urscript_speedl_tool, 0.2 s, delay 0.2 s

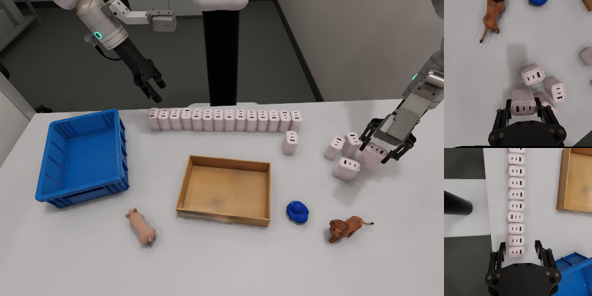R -167 378 479, 43 90 -7, 1 -9 -100, 57. L 342 430 315, -12 99 -12, -70 0 71, 43. Camera 510, -1 79 61, 100 2 0

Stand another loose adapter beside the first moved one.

speedl(in_tool([0.000, 0.000, 0.000, 0.00, 0.00, 0.00]), a=5) # right
rq_move(50) # right
speedl(in_tool([0.087, 0.185, 0.017, -0.21, 0.00, 1.13]), a=5) # left
rq_move(141) # left
